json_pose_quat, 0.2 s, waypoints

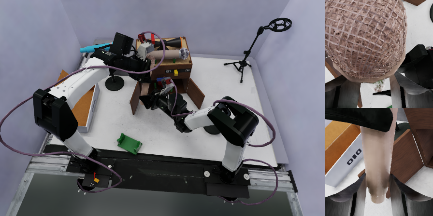R 305 90 160, 64 77 -1, 66 -56 -50, 30. L 355 78 234, 43 -63 -65, -66 -71 25, 34. Camera -188 -13 849, 53 2 -85, 7 -100 2
{"right": {"position": [0.305, 0.090, 0.160], "rotation": [0.453, -0.700, -0.125, -0.538], "gripper": 0.030}, "left": {"position": [0.355, 0.078, 0.234], "rotation": [0.256, 0.863, -0.283, 0.331], "gripper": 0.034}}

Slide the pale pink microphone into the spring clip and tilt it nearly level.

{"right": {"position": [0.304, 0.091, 0.160], "rotation": [0.454, -0.699, -0.126, -0.537], "gripper": 0.000}, "left": {"position": [0.358, 0.078, 0.237], "gripper": 0.000}}
